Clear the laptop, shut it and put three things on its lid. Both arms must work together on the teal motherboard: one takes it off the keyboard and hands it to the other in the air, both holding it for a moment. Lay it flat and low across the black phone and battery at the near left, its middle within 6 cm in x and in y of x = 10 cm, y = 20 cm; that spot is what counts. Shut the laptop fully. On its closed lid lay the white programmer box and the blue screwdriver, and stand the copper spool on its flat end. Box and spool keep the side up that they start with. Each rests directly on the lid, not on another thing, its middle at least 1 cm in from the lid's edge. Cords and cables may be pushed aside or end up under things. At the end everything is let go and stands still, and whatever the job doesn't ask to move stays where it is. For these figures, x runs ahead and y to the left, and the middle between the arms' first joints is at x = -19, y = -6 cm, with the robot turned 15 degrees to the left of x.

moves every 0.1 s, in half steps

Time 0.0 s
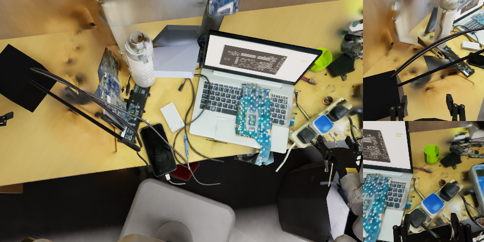C577 R607713287504558581600499496070e564706174 L386688306559560554568499427070e370653195

L502504500e500500500
L510512498500502498500e500502502
L524526495497506495500e500506502
L535540493496508493500e501510504
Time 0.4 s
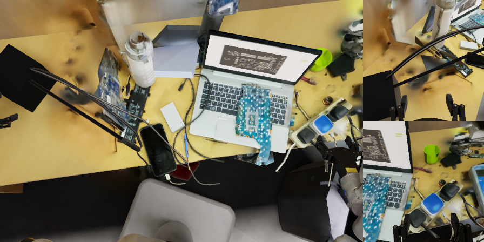C577 R607713287504558581600499496070e564706174 L389691305561560552566497425070e370653195

L547550490496510491500e501512504
L558558486493512487500e501514506
L567564480493514485500e502516508
L579568476494514483500e502516508
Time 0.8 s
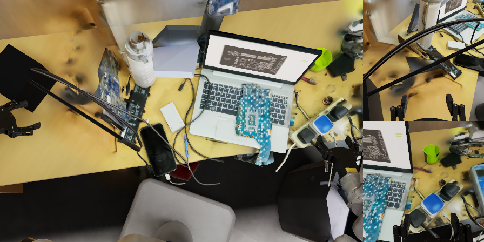C577 R607713287504558581600499496070e564706174 L401703302570555544559489420070e371656196

L590572470492514481500e502518508
L598572460492516479500e502520510
L607566454493518475500e502522512
L612562447491516473500e502522512
